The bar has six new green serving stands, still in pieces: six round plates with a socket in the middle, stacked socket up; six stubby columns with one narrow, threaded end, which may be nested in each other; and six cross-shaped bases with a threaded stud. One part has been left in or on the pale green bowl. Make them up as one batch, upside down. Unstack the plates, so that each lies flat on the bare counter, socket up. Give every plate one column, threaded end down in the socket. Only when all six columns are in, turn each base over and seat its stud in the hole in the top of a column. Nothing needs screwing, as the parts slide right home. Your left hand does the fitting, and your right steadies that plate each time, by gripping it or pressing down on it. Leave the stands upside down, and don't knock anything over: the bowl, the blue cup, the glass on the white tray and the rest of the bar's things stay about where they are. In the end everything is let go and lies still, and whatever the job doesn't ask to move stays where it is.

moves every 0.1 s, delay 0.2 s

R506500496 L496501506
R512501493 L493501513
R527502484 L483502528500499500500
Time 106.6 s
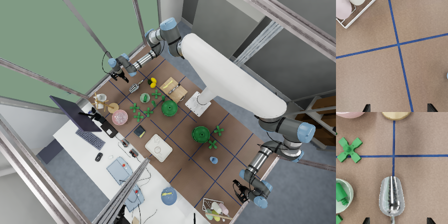C579 R373821407506599488428513568088 L673819117499600497443502582088

R541502476501500501500 L476503542500498500500
R558503466 L465505560500497500500
R572504458502500501500 L457506574501496500500
R582505453 L451507585501496500500
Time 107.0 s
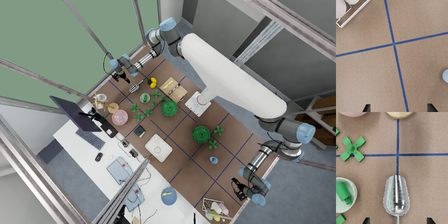C579 R380821403506599488428513568088 L668819124499600497442502581088

R589505449503500501500 L448507591501496500500
R592505447 L446507595501496500500
R594505446503500502500 L446507597501495500500
R595505446 L445507597501495500500
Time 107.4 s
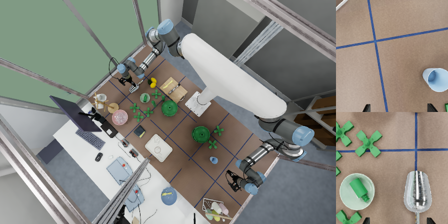C579 R400823391505599490428511568088 L657821144499600498439501579088

R596505446 L445507598501495500500
R596505445502500502500 L445507598500495500500
R596505445 L445508598500496500500
R596505445502500502500 L445508598500496500500
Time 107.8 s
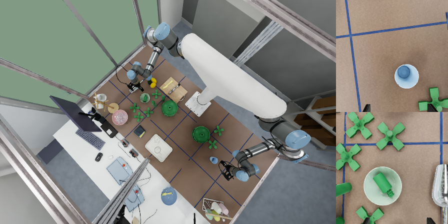C579 R425824376504600493428508569088 L642824171500600498436501577088

R596505445 L444508598501496500500
R596505445502500501500 L444507598501496500500
R595505445502500501500 L444507598501495500500
R595505445 L444507598501495500500
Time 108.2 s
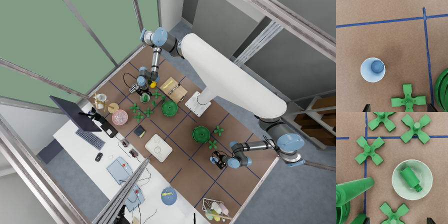C579 R445826364503600494428506569088 L630826191500600499434501575088

R595505445502500501500 L444507598501495500500
R596505446502500501500 L445507598501495500500
R596505446503500502500 L445507598501495500500
R596505446503500502500 L450514590501496501500
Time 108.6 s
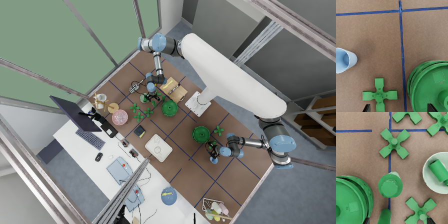C579 R467827350502600496428504569088 L617828215500600499431501572088

R596505446 L455520581501496501500
R588512451 L467526559
R579519455 L478531540
R557526468 L487525523
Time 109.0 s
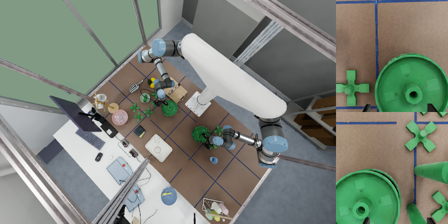C579 R493829335501600499427501569088 L605832237500600500428500569088

R538530478501500501500 L493518513
R522524488 L496510506
R512517493 L498505503
R506510496 L499502501
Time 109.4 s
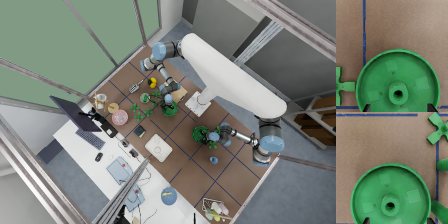C579 R503835329500600499427500569088 L603837241500600500427500569088

R503505498
R501502498
hold
hold
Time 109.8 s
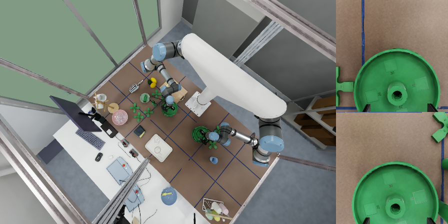C579 R505837328500600500427500569088 L602838242500600500427499569088

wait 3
R500507501500500500473 L500507501500500500473
R501515501500500500473 L501515501500500500473
R502531502500500500473 L502531502500500499473
R503545503 L503545503
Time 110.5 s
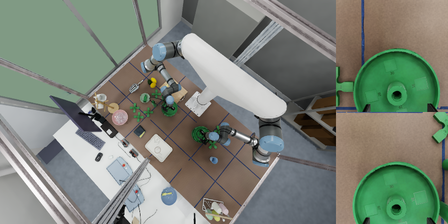C579 R505839328500600499427500569081 L602839242500600501427499569081

R502549502500500500487 L503549503499500499487
R502548502 L503549502
R501539502 L502540501
R500531502 L502531501
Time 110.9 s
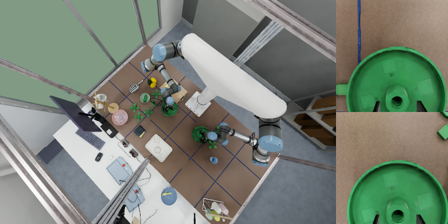C579 R506850328500600499427500569061 L603850242500600500427500569061

R500519502 L502519500
R500510502 L501510500
R500503501501500500460 L501503500500500500460
R500498501501500500460 L501498500500500500460
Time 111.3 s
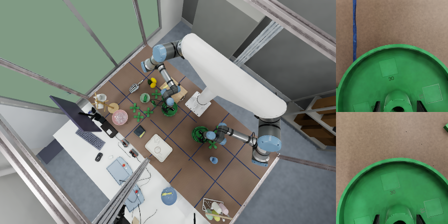C579 R506855328500600499427500569061 L603855243500600500427500569061

R499496501500500500460 L501496500500500500460
R500494501 L501495500
R504487496500500499460 L497488495500500500460
R508480492500500499460 L493481491500500500460
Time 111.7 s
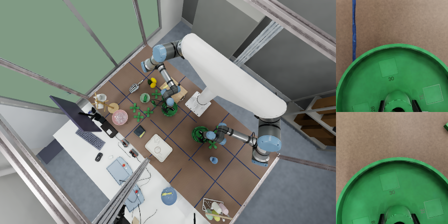C579 R506855328500600500427500569043 L603855243500600500427500569043

R523478477500500500460 L477478474500500500460
R538477462500500500460 L463477460500500500460
R553483446 L448483443
R564489435 L438490431
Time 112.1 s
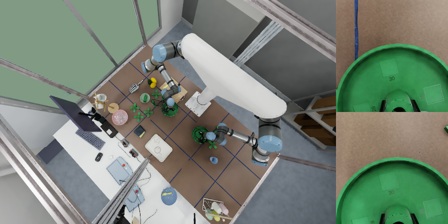C579 R510850323500600499427500569043 L598850238500600500427500569043

R571500428 L431500424
R575508424 L427508420
R574519425 L428518421
R572527427 L429526423
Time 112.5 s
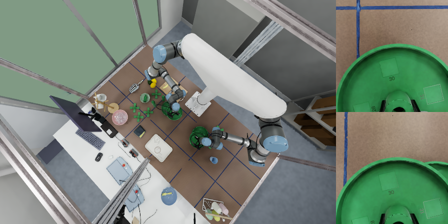C579 R524849309500600499427500569043 L585849223500600500427501569043

R558537441 L443536437
R545545455 L456544451
R529551471 L472551468
R517555484 L483555481
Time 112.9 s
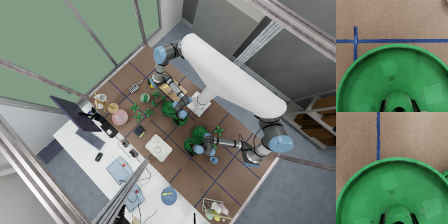C579 R540856292499600500427500569043 L569857206500600500427501569043

R509548492 L491547490
R505539496 L496540496
R503529498 L498529499
R502521499 L499522500
